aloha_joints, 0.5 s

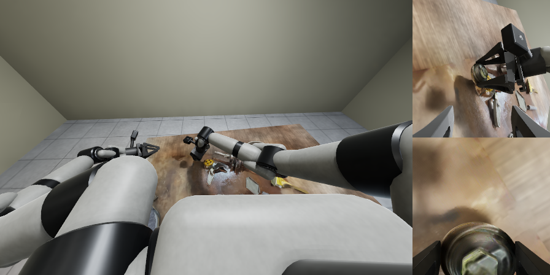R joints -28 -6 -52 -67 6 63 -20, 503 114 64, 14 28 -95, 86 -50 -2, 55. L joints 11 74 4 -97 81 37 -56, 464 321 181, 47 -82 -33, -34 -51 79, 45. Torso joints 680. Base. Camera 62 60 679, 70 0 -72, -1 -100 0
[0.186, 1.292, 0.067, -1.695, 1.414, 0.643, -0.972, 0.50, -0.491, -0.110, -0.908, -1.163, 0.107, 1.106, -0.348, 0.61, 0.680, 0.000, 0.000, 0.000]

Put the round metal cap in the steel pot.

[0.186, 1.292, 0.067, -1.695, 1.414, 0.643, -0.972, 0.51, -0.592, 0.128, -0.896, -1.538, 0.261, 1.296, -0.350, 0.44, 0.680, 0.000, 0.000, 0.000]
